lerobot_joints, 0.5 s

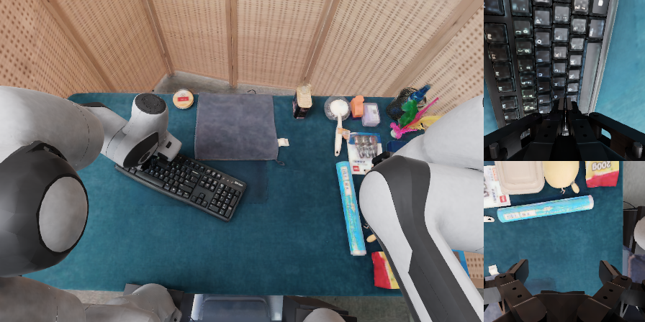R joints 0 -40 -1 -154 0 112 44, 325 -257 309, -3 2 -100, -100 1 3, 85. L joints 4 14 4 -143 34 148 38, 428 356 52, -13 30 -95, -95 23 20, 1. Camera 147 7 872, 37 5 -93, 13 -99 0
{"right_j1.pos": -0.3, "right_j2.pos": -39.9, "right_j3.pos": -1.1, "right_j4.pos": -153.6, "right_j5.pos": 0.3, "right_j6.pos": 111.9, "right_j7.pos": 44.1, "right_grip.pos": 100, "left_j1.pos": 4.5, "left_j2.pos": 14.3, "left_j3.pos": 4.4, "left_j4.pos": -142.8, "left_j5.pos": 34.0, "left_j6.pos": 147.7, "left_j7.pos": 38.3, "left_grip.pos": 2}

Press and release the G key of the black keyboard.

{"right_j1.pos": -0.3, "right_j2.pos": -39.9, "right_j3.pos": -1.1, "right_j4.pos": -153.6, "right_j5.pos": 0.3, "right_j6.pos": 111.9, "right_j7.pos": 44.1, "right_grip.pos": 100, "left_j1.pos": 4.3, "left_j2.pos": 16.1, "left_j3.pos": 4.7, "left_j4.pos": -142.3, "left_j5.pos": 35.0, "left_j6.pos": 148.9, "left_j7.pos": 37.1, "left_grip.pos": 0}
